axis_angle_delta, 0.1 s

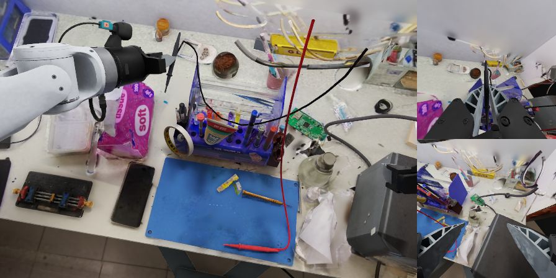R 352 -305 264, 54 13 -83, 25 -97 1, 82. L 499 152 244, 65 -52 -55, -26 -84 49, 9. Camera 121 2 790, 38 7 -92, 18 -98 0

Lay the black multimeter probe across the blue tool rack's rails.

left position: 1.8 -3.2 -1.7; rotation: -0.24 0.88 0.41 8.4; gripper: 0.5
